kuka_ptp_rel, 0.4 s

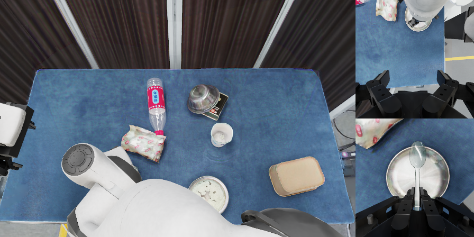R joints 44 23 12 -127 -7 150 66, 294 219 54, -1 2 -100, -75 -66 0, 8. L joints 7 -41 10 -149 8 111 58, 325 366 330, 2 3 -100, -100 2 -2, 85. Camera 207 -3 886, 37 4 -93, 11 -99 0

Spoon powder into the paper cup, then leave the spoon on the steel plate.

R: PTP_REL {A1 0.31, A2 1.12, A3 -0.34, A4 -0.13, A5 -0.24, A6 1.28, A7 0.20}
R: GRIP(8.1)
